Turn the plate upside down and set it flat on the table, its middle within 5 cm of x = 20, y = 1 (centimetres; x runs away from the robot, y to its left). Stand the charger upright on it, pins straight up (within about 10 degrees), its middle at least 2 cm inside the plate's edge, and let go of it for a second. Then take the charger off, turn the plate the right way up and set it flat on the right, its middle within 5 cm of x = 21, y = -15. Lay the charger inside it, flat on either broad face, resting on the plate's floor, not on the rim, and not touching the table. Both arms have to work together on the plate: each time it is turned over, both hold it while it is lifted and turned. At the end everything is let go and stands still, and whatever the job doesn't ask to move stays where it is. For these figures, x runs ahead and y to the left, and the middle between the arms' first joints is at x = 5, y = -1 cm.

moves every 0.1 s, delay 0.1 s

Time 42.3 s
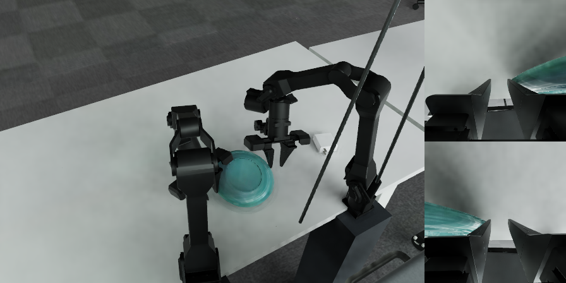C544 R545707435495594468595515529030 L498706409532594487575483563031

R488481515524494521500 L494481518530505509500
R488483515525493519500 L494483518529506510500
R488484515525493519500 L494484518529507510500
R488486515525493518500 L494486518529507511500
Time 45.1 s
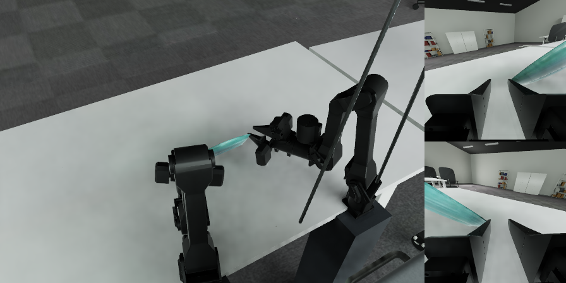C544 R529700464419514557556489582030 L483701438497515599599511501031

R498499497 L504498501
R498499497 L503499501
R498499497 L503499501
R497499497 L503499501
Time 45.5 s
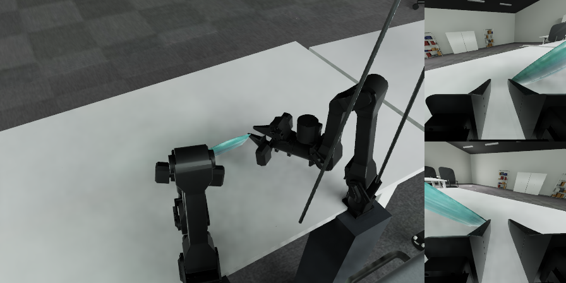C544 R529700464419514557556489582030 L483701438497515599599511501031

R497499498 L503499501
R497501497502498498500 L503501501500502503500
R498504497503497496500 L503503500499502505500
R499509496504497493500 L504507499497503507500
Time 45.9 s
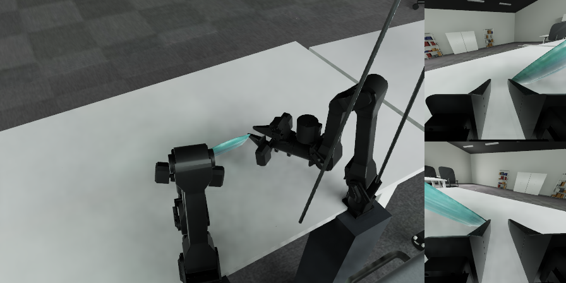C544 R529701464419515557555486582030 L483702438497516599599515501031

R499512494505497491500 L505511498495503508500
R500513493501497492500 L506514496493503506500
R501513491497497493500 L507514494492503502500
R501514491493498495500 L507515494491502497500
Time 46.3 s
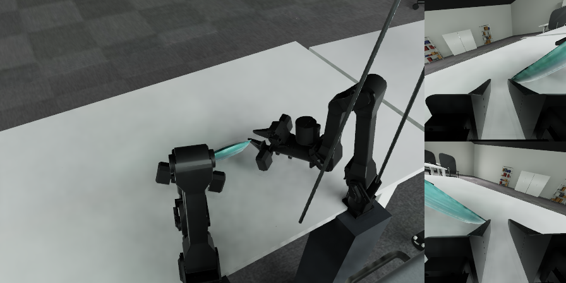C544 R530705463420521556552478583030 L484705436497522598597523497031

R502516491490499495500 L506517494490501494500
R503514493488499496500 L503514494491501492500
R504511495488499498500 L501511494492500491500
R507506499489500500500 L498505494494500491500
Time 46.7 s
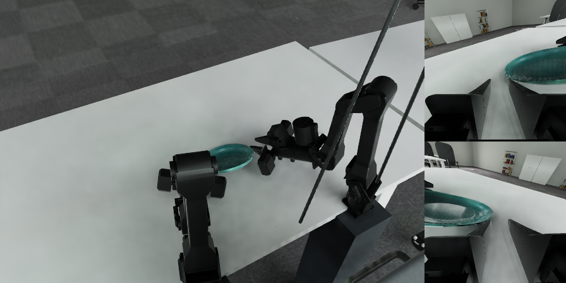C544 R532711460422535551550486585031 L485712433500535594599514495032

R510501502491501501500 L493501493495499492500
R510500503494502501500 L492499494497498494500
R507500502496501500500 L494498496499499496500
R503498501 L497499498
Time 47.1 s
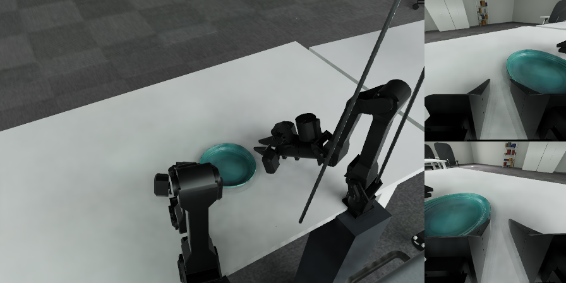C544 R535712460422539548551497586032 L483712430503540592600503496034

hold
hold
hold
hold
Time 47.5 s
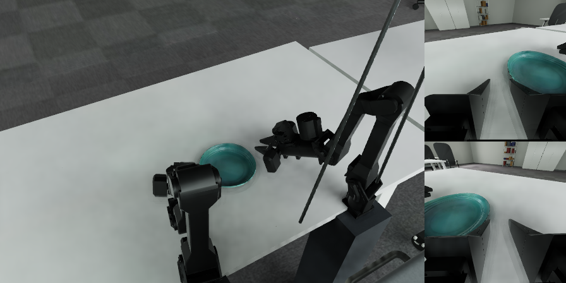C544 R535712460422540548551498586032 L483712430504540592600502495034

R502496501497501498505 L500498500497498497500
R504492501495502496505 L500498499495497494500
R515488503491507492510 L499496499490493488500
R524487503488510489508 L497493498487490484500
R539487504483515485515 L498492498483486479508
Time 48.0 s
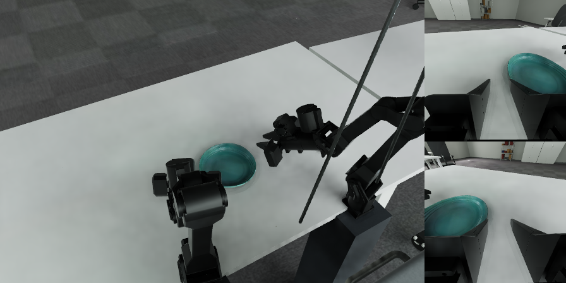C544 R539708461428550548556501583042 L483711430503548587600491502034

R549489502480518483510 L497490499480483477508
R560492502479523483516 L499491502478480477507
R566497502479526483509 L500493505477478478500
R568499502478528484517 L502496511476477481506
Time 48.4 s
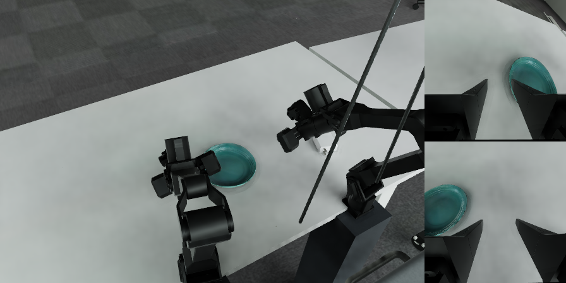C544 R559704462456577546577506564062 L482708430501571570589467532043

R567498501478529485509 L502498515475476482506
R558499500480527488513 L503499518475475485507
R550499500482525490506 L503500519475474488500
R535500501488518494507 L504501519475472493507
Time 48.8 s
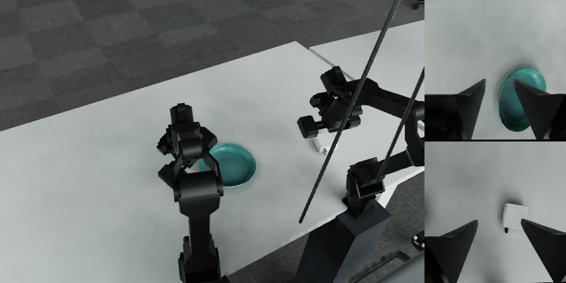C544 R586703462490595530597502525082 L484707437500593537559470575053

R524500500491512496500 L504501519475471496505
R511500500496505498500 L503500518479475499506
R504500500 L502499515483479500500
L502500510488486501500
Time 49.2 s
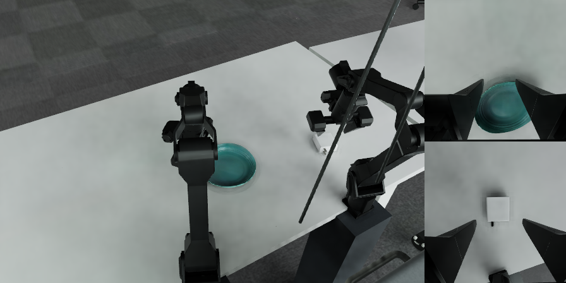C544 R592703463497597524599500514083 L485708443495599509531493595059

L501500507492490502500
L500500504496495501500
hold
hold
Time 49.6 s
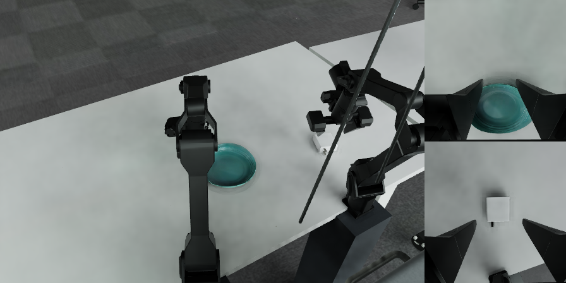C544 R592703463497597524599500514083 L485708446493600498519503598060

hold
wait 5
L500505500
L500510499
L502516500
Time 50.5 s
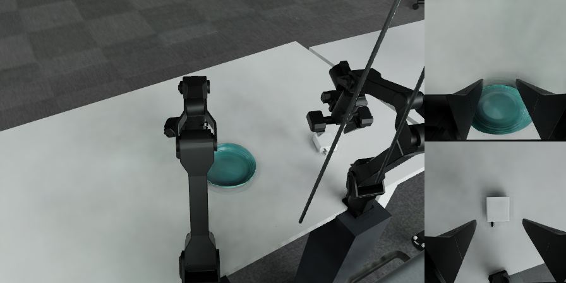C544 R593703463497597524599500514083 L485710446493600498519503598060

L503520500
L510517498
L516511496
L526504495
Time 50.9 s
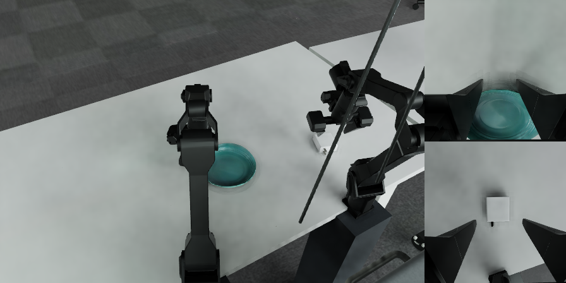C544 R593703463497597524599500514083 L488716445493600498519504598060

L531501494
L536500493
L537500492
L537499492
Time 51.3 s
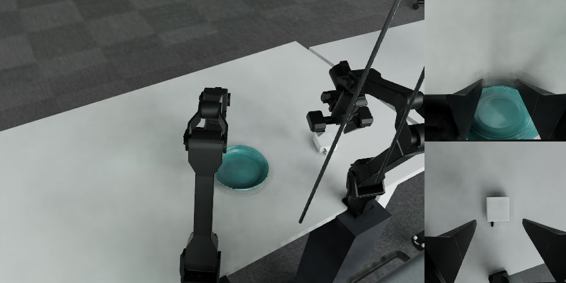C544 R593703463497597524599500514083 L500716443492600498519504598060

L537499492
L537499492
L538499493
L537500493
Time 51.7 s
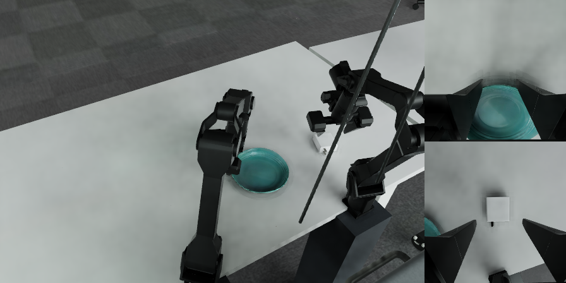C544 R593703463497597524599500514083 L517716440492600498519504598060

L536500493
L530499494
L526499495
L517499496
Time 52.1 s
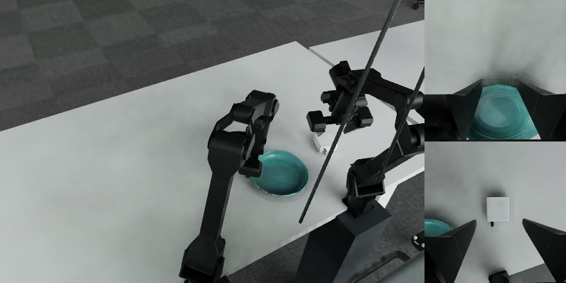C544 R593703463497597524599500514083 L528715438491600498519504598060

L511500497
L505500499
hold
hold
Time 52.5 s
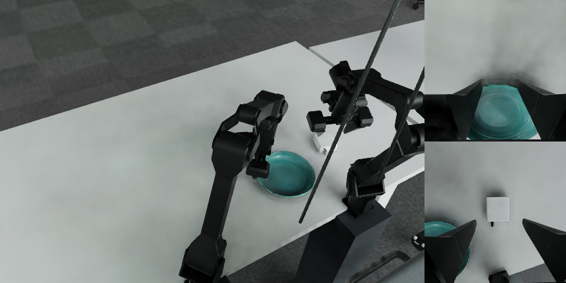C544 R593703463497597524599500514083 L532715437491600498519504598060

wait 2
R499504502 L498497500
R499507503 L496494501
R499514506 L493485501500502500500
R499519508 L490477500501503500500
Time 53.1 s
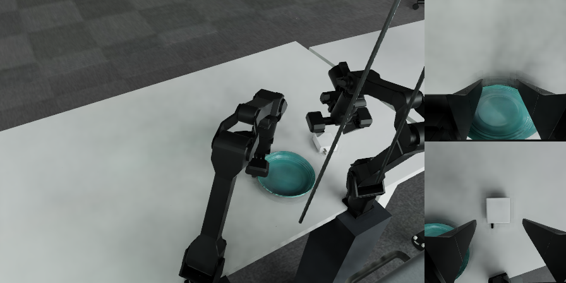C544 R592705463497597524599500514083 L531714437491600498519504598060

R499523508499501500500 L482475495501512499500
R499523508 L476476490502520498500
R499519506500501500496 L466482485503529498505
R500516504 L461486482504534498505
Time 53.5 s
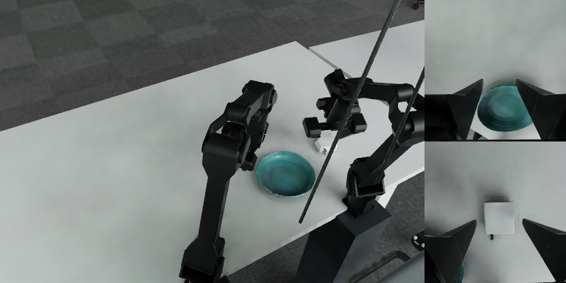C544 R592713467497597523599500514083 L523704434493600501538501593061

R500511502 L457488480505538500500
R500508501 L455488479506538501500
R500504500 L453488478507538503500
L452488478507537505500
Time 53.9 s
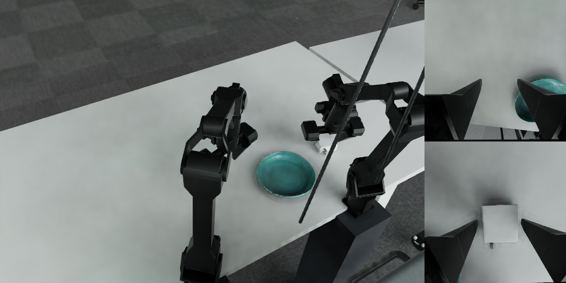C544 R592717468497597524599500514078 L506699426499599510578495562065

L455488479507534507505
L457489480507531508505
L468492485506523507500
L478495490504515505500
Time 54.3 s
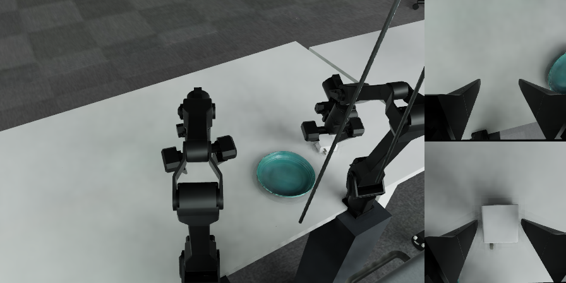C544 R592717467497597524599500514078 L489694418499598520598497520070

L490497496502507503500
L496499499
hold
hold
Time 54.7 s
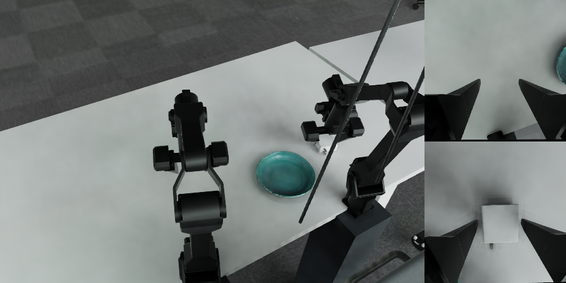C544 R592717467497597524599500514078 L485693416498597523599500510070

R500500501500500500464
R500500501500500500464
R500499500500500500478
R500499500500500500488
